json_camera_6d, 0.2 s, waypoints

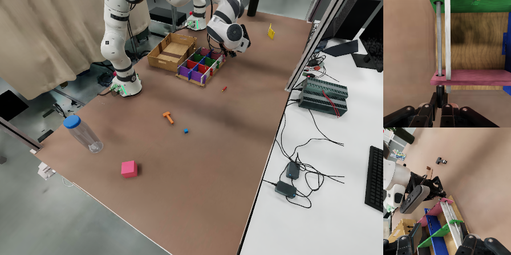R 237 -502 1099, 14 -24 96, 41 90 16, 60. L 277 -593 1403, 3 58 81, -84 -43 33, 11. Camera 858, -2 -59 -81
{"right": {"position": [0.237, -0.502, 1.099], "rotation": [0.900, -0.375, -0.223, 0.414, 0.896, 0.161], "gripper": 0.060}, "left": {"position": [0.277, -0.593, 1.403], "rotation": [-0.542, 0.693, -0.475, -0.840, -0.428, 0.334], "gripper": 0.011}}

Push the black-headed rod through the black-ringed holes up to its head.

{"right": {"position": [0.237, -0.502, 1.099], "rotation": [0.900, -0.375, -0.223, 0.414, 0.896, 0.161], "gripper": 0.061}, "left": {"position": [0.277, -0.593, 1.403], "rotation": [-0.541, 0.691, -0.479, -0.841, -0.428, 0.332], "gripper": 0.000}}
